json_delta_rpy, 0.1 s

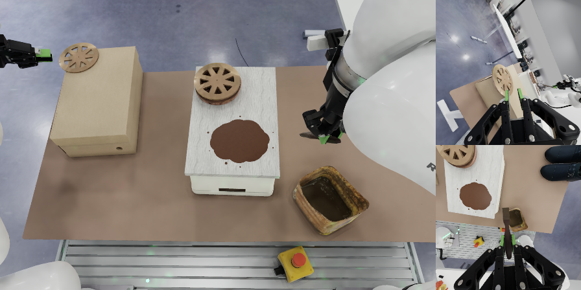R 290 -187 341, 4 2 -100, 20 -98 -1, 20. L 679 548 170, 23 -93 -30, -27 -35 90, 28. Camera -11 0 869, 47 4 -88, 0 -100 -4

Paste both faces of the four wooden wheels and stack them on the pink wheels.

{"right": {"grip": 0.00}, "left": {"position": {"x": 2.2, "y": 4.6, "z": -0.9}, "rotation": {"roll": 0.2, "pitch": 0.1, "yaw": 0.1}, "grip": 0.33}}
